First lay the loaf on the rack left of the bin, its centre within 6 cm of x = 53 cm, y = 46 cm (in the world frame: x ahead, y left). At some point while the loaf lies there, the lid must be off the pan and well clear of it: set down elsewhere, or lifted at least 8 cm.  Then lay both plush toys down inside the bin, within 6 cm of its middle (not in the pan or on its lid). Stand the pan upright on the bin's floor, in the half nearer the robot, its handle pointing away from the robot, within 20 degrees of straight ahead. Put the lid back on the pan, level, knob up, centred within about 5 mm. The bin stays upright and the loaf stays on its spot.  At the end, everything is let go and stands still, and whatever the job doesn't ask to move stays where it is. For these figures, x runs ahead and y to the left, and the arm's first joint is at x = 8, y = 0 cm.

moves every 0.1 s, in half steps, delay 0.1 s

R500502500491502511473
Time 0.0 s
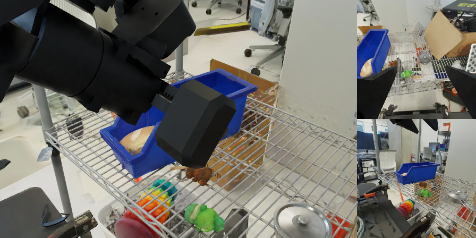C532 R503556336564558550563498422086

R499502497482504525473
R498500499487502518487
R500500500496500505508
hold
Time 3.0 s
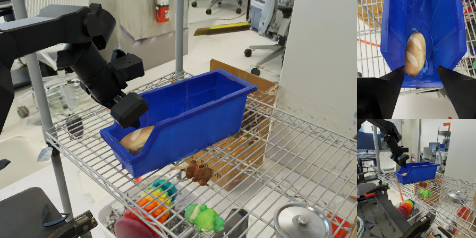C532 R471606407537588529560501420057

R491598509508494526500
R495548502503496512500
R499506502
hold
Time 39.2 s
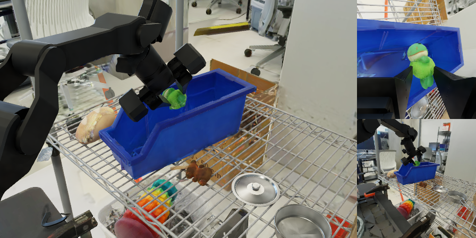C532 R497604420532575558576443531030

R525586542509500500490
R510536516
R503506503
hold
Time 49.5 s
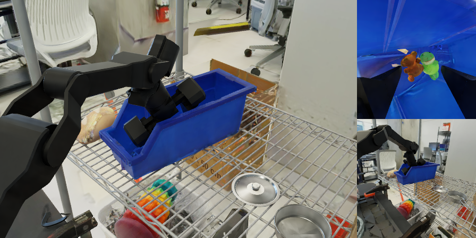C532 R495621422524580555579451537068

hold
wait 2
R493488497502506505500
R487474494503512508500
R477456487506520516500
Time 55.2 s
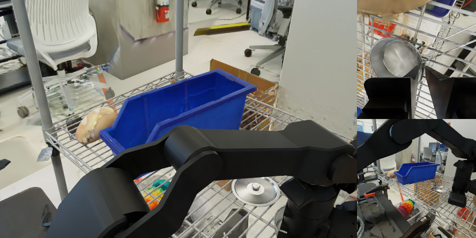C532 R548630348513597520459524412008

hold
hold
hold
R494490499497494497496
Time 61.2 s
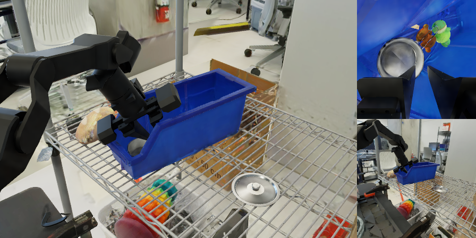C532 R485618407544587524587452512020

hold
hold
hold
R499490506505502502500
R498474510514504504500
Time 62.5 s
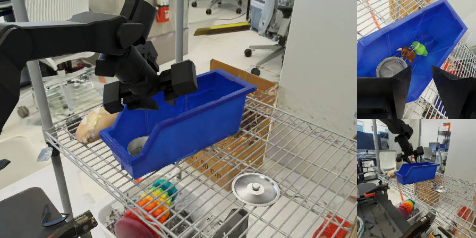C532 R491596407537575555593465485034

R527470475521504507500
R509490491507502503500
hold
hold
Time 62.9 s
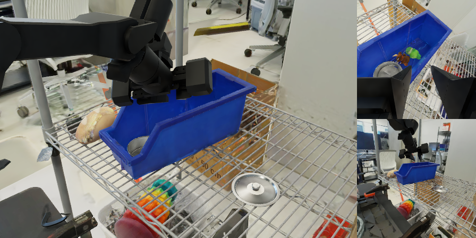C532 R495590404535569563594472479034

hold
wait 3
R526518492500508504500
R588562470501528516500
R653614433506550531500
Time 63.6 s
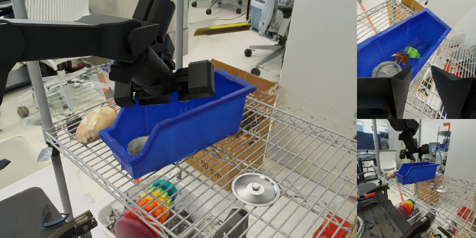C532 R499593403536570562593474475034

R681642402509564537500
R659636392508562535500
R603592417507542523500
R540538465504516511500
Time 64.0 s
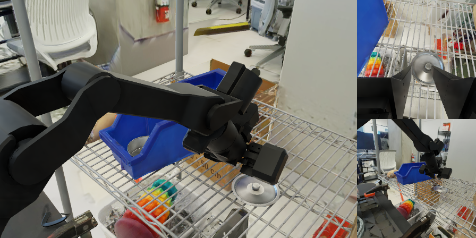C532 R531618384543576549578496438034

R506506496
R498498504
hold
hold
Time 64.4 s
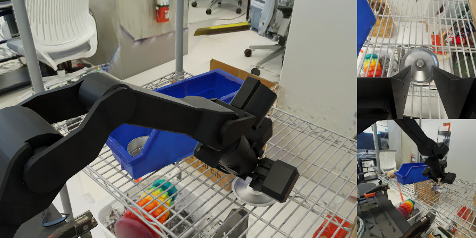C532 R534621382543577548576498435034

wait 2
R507520510499500502500
R522558525496500505500
R525570527496502505500
R513540515
R503508503
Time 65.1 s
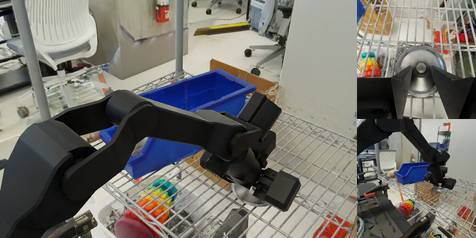C532 R537630385541579546576499435034

hold
hold
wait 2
R500500500500500500466
R499498502500498500466
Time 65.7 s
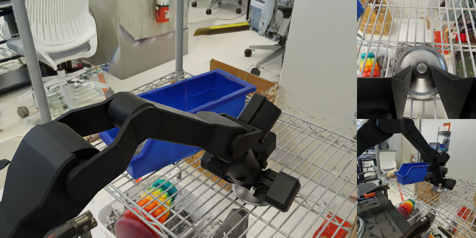C532 R537631386541579546576499435028

R502498501500500500479
R502502501500500500486
R500502500500500500487
R499500502500500500487
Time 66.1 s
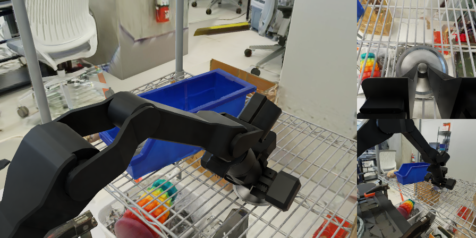C532 R537630386541578546576499435014

R488484501498504499490
R477468503498506499490
R458436510500512496490
R444414512500516496490
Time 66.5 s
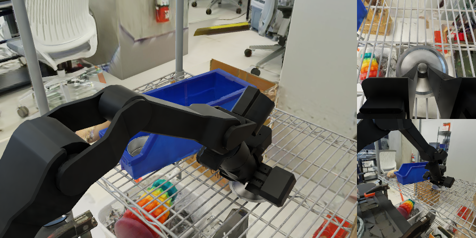C532 R534627386543579544574497433014

R437404513500518496490
R437404513501518494490
R440408512501520494490
R437406513501520494490
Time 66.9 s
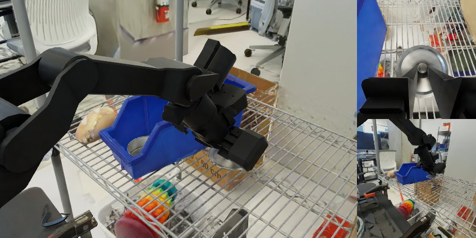C532 R522608389551577538565494424014

R433406516501520494490
R433406516499520493490
R461442509500512496490
R488482501
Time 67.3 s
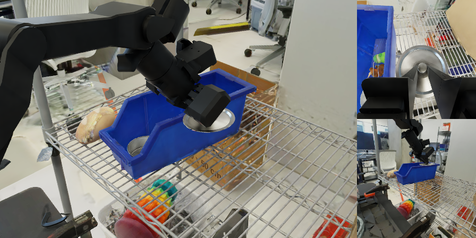C532 R510590393560574530554491416014

R505502498
hold
R497496501
hold
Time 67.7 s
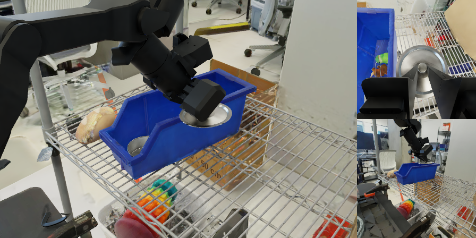C532 R510590393560575530553491416014

hold
R461506524501496503490
R368526568504484511490
R287540592503472517490
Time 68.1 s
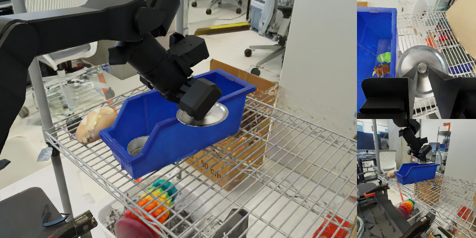C532 R504590396558575531555492417014

R310538570502476514490
R411520528501490507490
R488504503
R505500498
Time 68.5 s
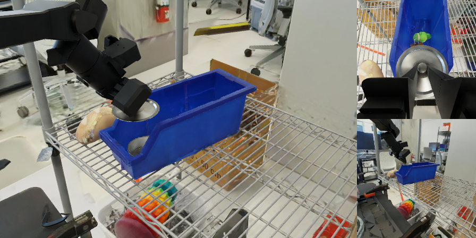C532 R475596408548578539565498424014

hold
R496504498
hold
hold
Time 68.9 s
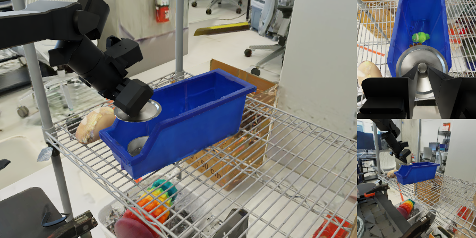C532 R475596407548578539565498424014

hold
hold
R507530510500502500490
R518600523499508502490
R524658529499512502490
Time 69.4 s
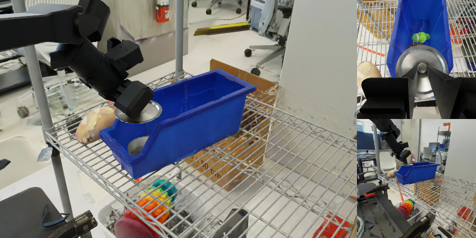C532 R476600409549578539565498424014

R519644517499510502490
R508568506
R502510501
R500496500
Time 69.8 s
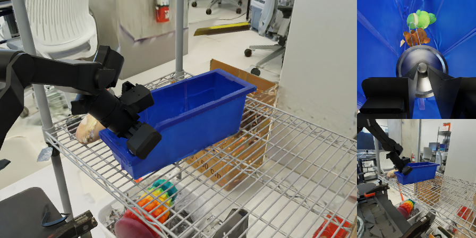C532 R479622411550579536560498420014

hold
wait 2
R500502500500500500514
R500500500500500500509
R500500500500500500508
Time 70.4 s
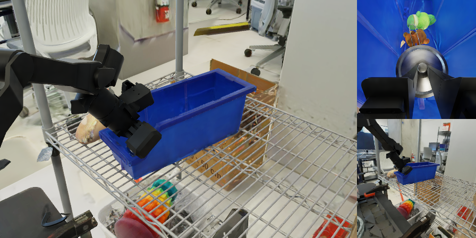C532 R479621411550579536560498420021

R500500500500500500495
R500500500500500500505
hold
hold
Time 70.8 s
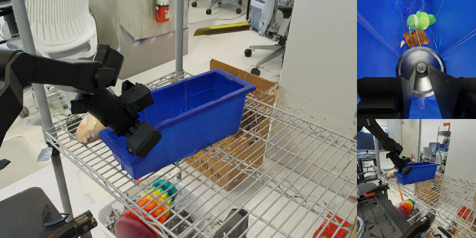C532 R479621411550579536560498420022

hold
R498486499
R497472497
R490442489
R481420483500496500500
R470404473500492500540
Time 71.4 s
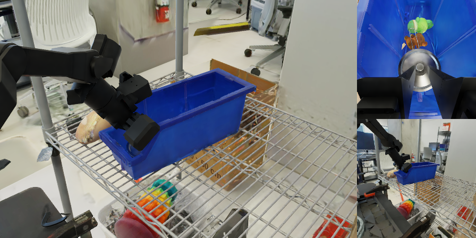C532 R478614410550579536561498420022

R465400466500490500540
R460402462500490500540
R457404459500490500528
R474442475500494500515
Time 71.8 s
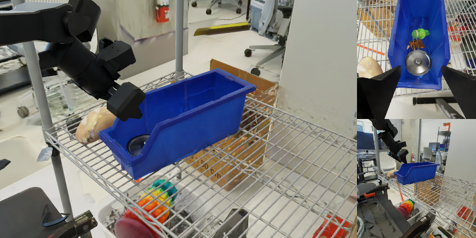C532 R471593404548579539565498424077

R491480491
hold
hold
hold
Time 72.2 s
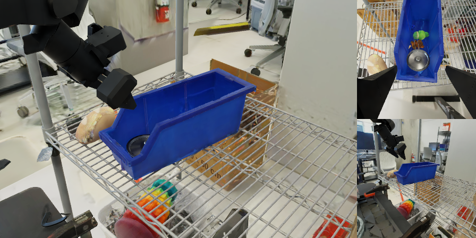C532 R469588402547579540567498425086

hold
hold
hold
hold
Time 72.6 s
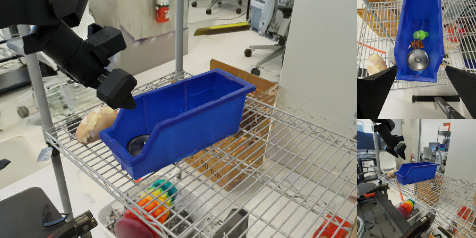C532 R469588402547579540567498425086

hold
hold
hold
hold
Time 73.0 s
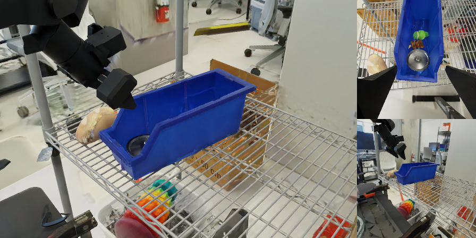C532 R469588402547579540567498425086

hold
hold
hold
hold
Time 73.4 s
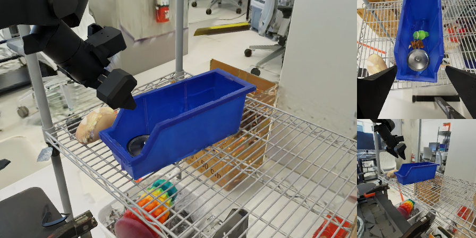C532 R469588402547579540567498425086

done
